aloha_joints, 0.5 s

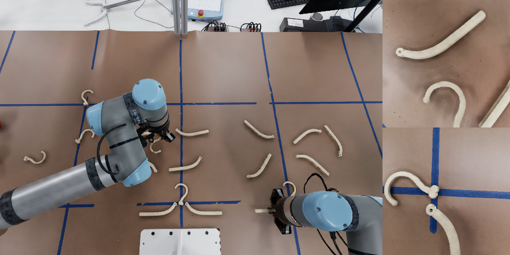R joints 7 -97 125 -74 95 -187, 170 -314 44, -1 0 -100, -100 -3 1, 11. L joints -31 -135 -83 -93 -111 -203, 449 63 42, 0 1 -100, 72 70 0, 17. Camera 190 -22 798, 36 -3 -93, -3 -100 2
[-0.534, -2.365, -1.452, -1.628, -1.937, -3.537, 0.19, 0.125, -1.696, 2.183, -1.297, 1.659, -3.262, 0.12]

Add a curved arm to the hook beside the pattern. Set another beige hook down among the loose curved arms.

[-0.520, -2.374, -1.428, -1.648, -1.928, -3.454, 0.00, 0.119, -1.694, 2.160, -1.275, 1.654, -3.257, 0.00]
